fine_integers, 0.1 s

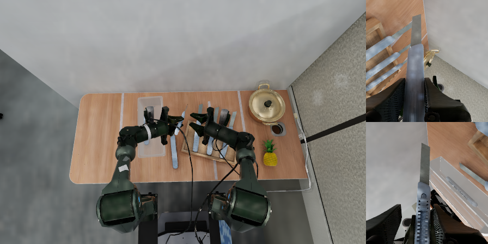R 329 -47 170, 54 77 -33, -60 7 -80, 39. L 320 8 174, 41 -82 -41, 61 -9 79, 24. Camera 62 -3 931, 32 0 -95, -1 -100 0
32868,-4688,16987,-15971,10511,-323,3882,32018,832,17446,17500,9458,-411,2363

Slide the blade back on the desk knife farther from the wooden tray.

32858,-4675,16987,-15977,10517,-322,3840,31782,685,18150,17196,9225,-537,0
